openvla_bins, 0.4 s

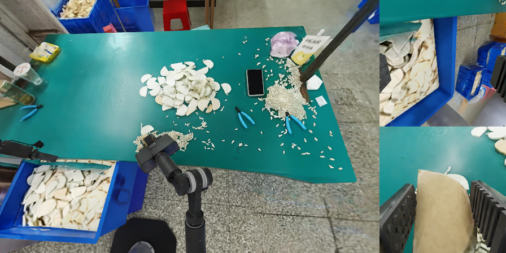R -173 55 625, -53 -36 77, 78 -56 28, 41. L -565 133 622, 72 40 57, 67 -19 -72, 80. Camera 686, -8 -40 -91

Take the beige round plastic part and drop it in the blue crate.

68 146 122 144 87 65 0 209 101 119 120 179 111 255
